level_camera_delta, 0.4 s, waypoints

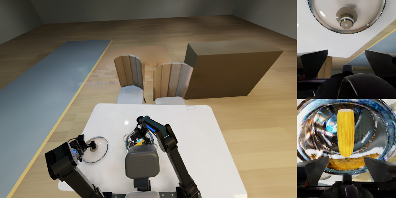R -99 928 413, -31 92 -22, 55 -1 -84, 84. L -521 916 381, -16 75 65, -97 1 -26, 84. Camera 1088, -2 72 69, 100 3 0

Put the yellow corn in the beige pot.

R537439509500499500501 L500501501499500500501
